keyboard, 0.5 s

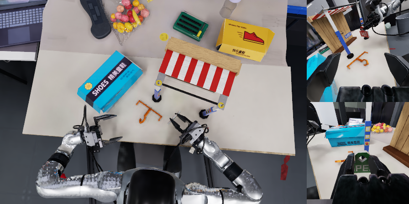R 91 798 95, -71 12 69, 70 3 71, 26. L -136 793 57, 96 6 26, 22 35 -91, 83. Camera 919, 1 98 19, 100 -1 0

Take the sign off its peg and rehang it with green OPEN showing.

R> d16 f1 w17 e20 x8 L> a57 f10 w15 i7 q11 j4
